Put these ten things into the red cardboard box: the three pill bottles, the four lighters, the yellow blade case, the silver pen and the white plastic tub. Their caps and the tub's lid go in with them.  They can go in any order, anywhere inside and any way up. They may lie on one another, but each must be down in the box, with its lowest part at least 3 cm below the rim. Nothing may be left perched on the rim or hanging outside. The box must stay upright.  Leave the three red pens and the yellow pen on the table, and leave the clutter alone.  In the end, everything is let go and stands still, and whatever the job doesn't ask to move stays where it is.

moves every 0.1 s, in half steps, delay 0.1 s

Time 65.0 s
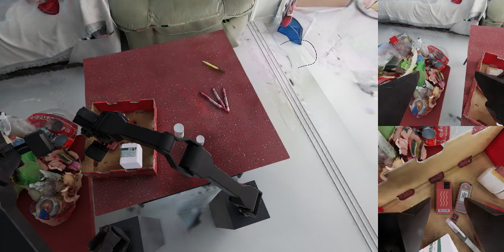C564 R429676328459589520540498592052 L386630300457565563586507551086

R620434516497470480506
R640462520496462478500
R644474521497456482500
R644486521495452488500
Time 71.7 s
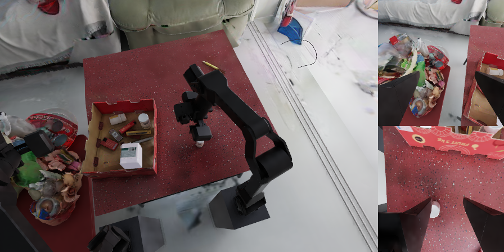C564 R513672330468594490475501597050 L386630300457565563586507551086

R558546479502494501500
R528542491
R507524496
R504506499
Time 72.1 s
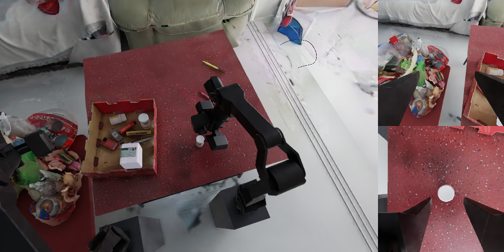C564 R518679328468594490473501596050 L386630300457565563586507551086

hold
hold
hold
hold
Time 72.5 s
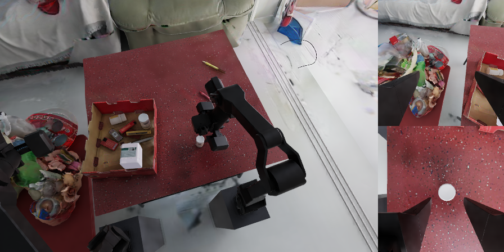C564 R519678328468594490473501596050 L386630300457565563586507551086

R496510501501498502500
R494522498
R488534497
R487540496
R488536497
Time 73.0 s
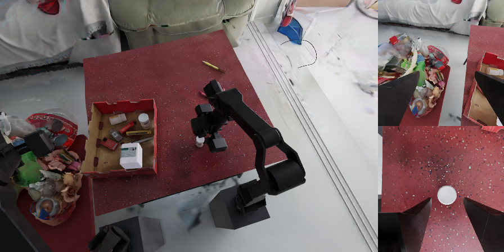C564 R517684327467594491471500596050 L386630300457565563586507551086

R490530497
R492520498
R494514498
R498508499499500502469
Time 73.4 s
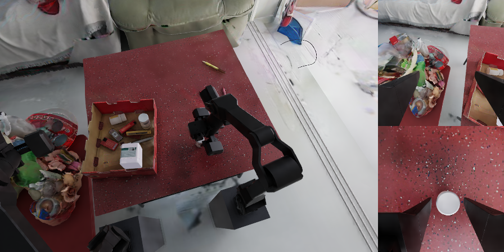C564 R515688327467594491471499596050 L386630300457565563586507551086

R501506498500500500469
R501502498500500500483
R501502498500500500490
R500502500500500500491
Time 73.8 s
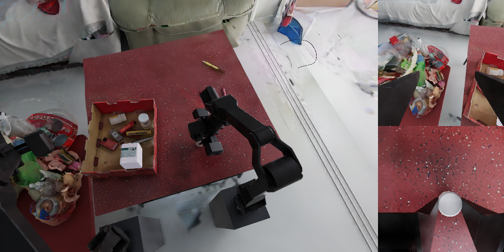C564 R515689327467594491472500596029 L386630300457565563586507551086

R500502500498500499491
hold
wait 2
R500482500
R498462499501502498490
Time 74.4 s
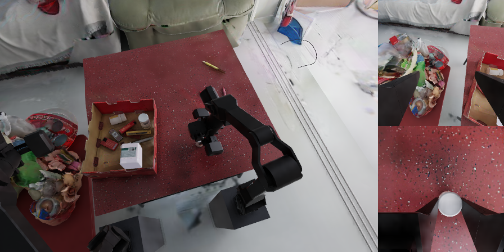C564 R515688327467594491472500596029 L386630300457565563586507551086

R485426496
R471404494499504498490
R439402486497504497490
R411410482495506496490
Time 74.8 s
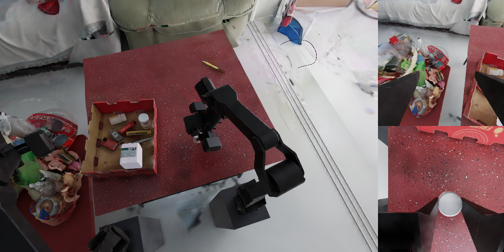C564 R509672325469594490473501596029 L386630300457565563586507551086

R387428480497506497490
R375442478497508497490
R367460476497508497490
R366468475499510498490
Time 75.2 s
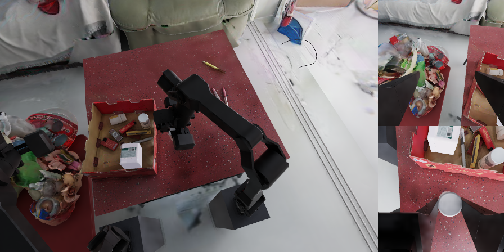C564 R484660321471595489478504597029 L386630300457565563586507551086

R364480475501510504490
R361482476505512510490
R361486478507512519490
R361490478510512524490
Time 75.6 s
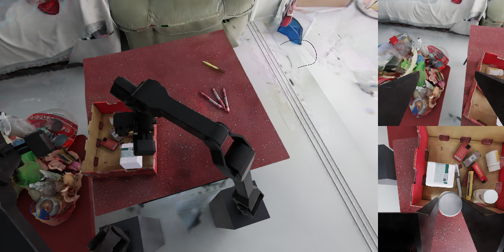C564 R456657316465593495485500599029 L386630300457565563586507551086

R371512479505510518490
R383532480501508511490
R418566487499506504490
R448590491500506500490
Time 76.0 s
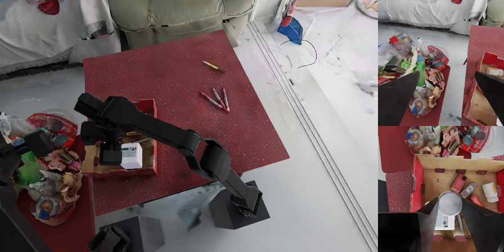C564 R433664312456590499491497600029 L386630300457565563586507551086

R475594499498506493490
R487586500496504486490
R496566499496502484490
R498554499496500486490
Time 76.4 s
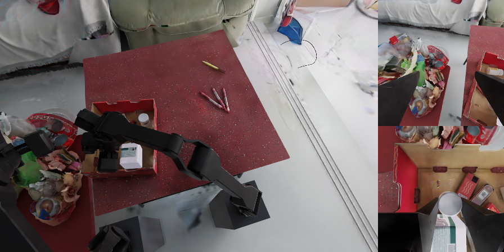C564 R430681312463593499493499600029 L386630300457565563586507551086

R500538500496500491490
R499524502
R499512502500500500522
R498504499500500500522
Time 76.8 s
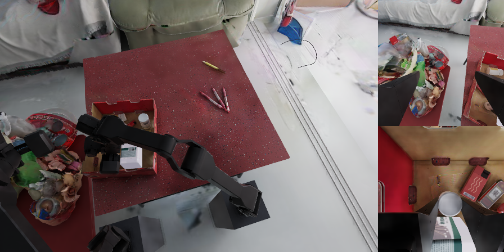C564 R430687312467594498493500600035 L386630300457565563586507551086

R500500500500500500515
hold
hold
hold
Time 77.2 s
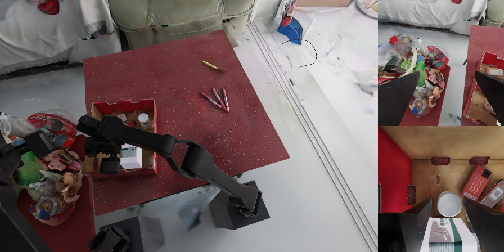C564 R430688312467594498493500600049 L386630300457565563586507551086

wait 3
R501476498501500502500
R501450498502500507500
R514412508504506509537
R528386517505512512537
